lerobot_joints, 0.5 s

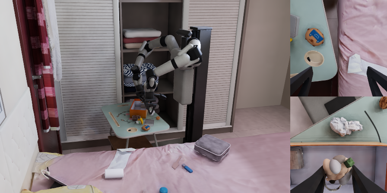R joints -59 61 -84 -114 -20 -18 -63, 264 -121 115, -27 15 -95, 47 88 1, 37. L joints -80 59 -89 -96 -56 -55 -32, 356 238 183, 1 0 -100, 14 99 0, 79. Camera 927 1695 851, -33 -88 -34, -94 35 0
{"right_j1.pos": -58.9, "right_j2.pos": 60.9, "right_j3.pos": -84.2, "right_j4.pos": -114.5, "right_j5.pos": -20.5, "right_j6.pos": -17.6, "right_j7.pos": -62.5, "right_grip.pos": 41, "left_j1.pos": -79.9, "left_j2.pos": 58.8, "left_j3.pos": -89.2, "left_j4.pos": -95.6, "left_j5.pos": -56.2, "left_j6.pos": -55.0, "left_j7.pos": -31.7, "left_grip.pos": 88}

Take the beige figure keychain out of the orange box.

{"right_j1.pos": -63.7, "right_j2.pos": 57.4, "right_j3.pos": -84.5, "right_j4.pos": -123.2, "right_j5.pos": -14.7, "right_j6.pos": -7.4, "right_j7.pos": -67.4, "right_grip.pos": 0, "left_j1.pos": -79.9, "left_j2.pos": 58.8, "left_j3.pos": -89.2, "left_j4.pos": -95.6, "left_j5.pos": -56.2, "left_j6.pos": -55.0, "left_j7.pos": -31.7, "left_grip.pos": 89}
